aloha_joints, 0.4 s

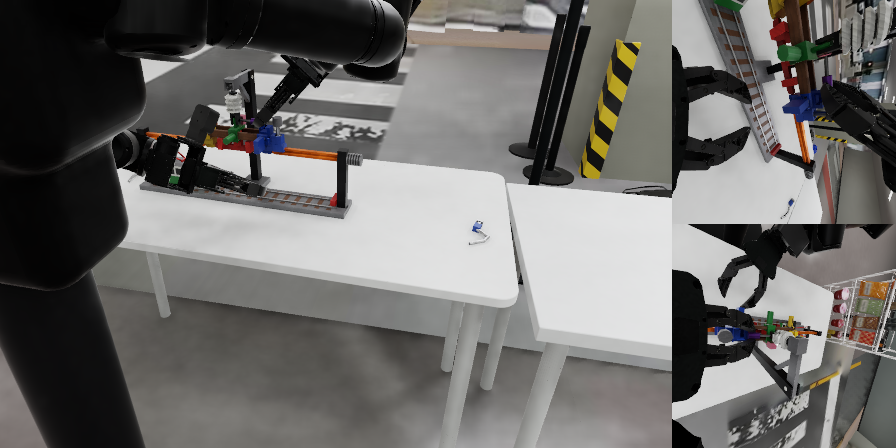R joints -72 -41 82 -75 -34 15 52, 598 -75 212, 19 68 -71, 98 -6 20, 14. L joints -31 22 -69 -92 56 19 36, 518 -85 76, 75 -43 -50, -49 -87 0, 44. Camera -420 -484 559, 84 19 -50, 22 -98 1
[-0.541, 0.378, -1.212, -1.607, 0.972, 0.340, 0.629, 0.52, -1.250, -0.710, 1.433, -1.315, -0.588, 0.262, 0.899, 0.16]

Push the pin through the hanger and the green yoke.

[-0.541, 0.378, -1.212, -1.607, 0.972, 0.340, 0.629, 0.52, -1.247, -0.708, 1.434, -1.329, -0.593, 0.277, 0.882, 0.00]
